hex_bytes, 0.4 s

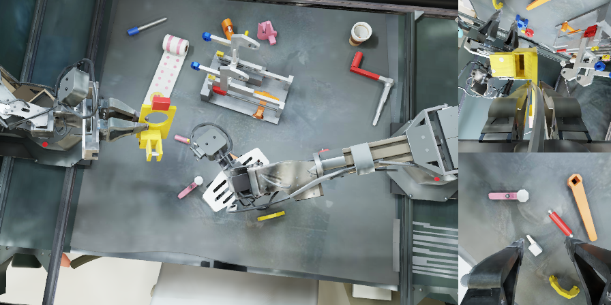R -3 807 85, -27 96 11, 74 13 66, 46. L -163 665 182, 93 36 5, -17 31 94, 7. Camera 919, 1 98 19, 100 -1 0

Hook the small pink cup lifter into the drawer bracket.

8347B58968CE6F6B6537A7FB80C7FA7F87FF803FFF
